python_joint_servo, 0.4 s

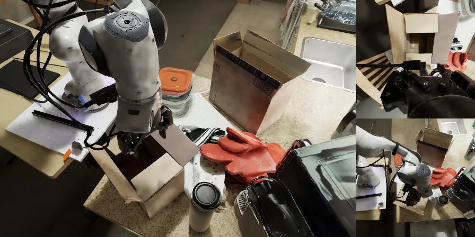R joints 30 -7 -60 -126 -7 123 1, 448 -269 322, 0 -1 -100, 44 90 -1, 87. Camera 652 -551 845, -25 59 -77, 92 39 0
arm.servo_j([0.531, -0.124, -1.048, -2.195, -0.115, 2.152, 0.014])
arm.gripper.move(0.087)

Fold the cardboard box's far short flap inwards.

finish()
